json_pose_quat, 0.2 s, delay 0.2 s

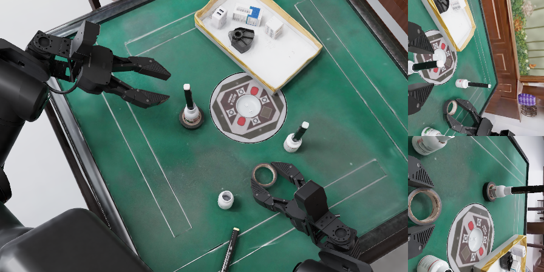R 424 -40 31, 14 80 -58, 99 -16 1, 58. L 388 234 181, 57 -68 -47, -77 -64 0, 46. Camera 166 -80 968, 24 21 -95, 67 -74 0
{"right": {"position": [0.424, -0.040, 0.031], "rotation": [0.294, -0.675, -0.577, -0.353], "gripper": 0.058}, "left": {"position": [0.388, 0.234, 0.181], "rotation": [0.219, 0.778, -0.361, 0.466], "gripper": 0.046}}

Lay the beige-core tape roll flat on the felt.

{"right": {"position": [0.423, -0.040, 0.027], "rotation": [0.299, -0.679, -0.570, -0.353], "gripper": 0.047}, "left": {"position": [0.388, 0.234, 0.180], "rotation": [0.218, 0.778, -0.361, 0.466]}}
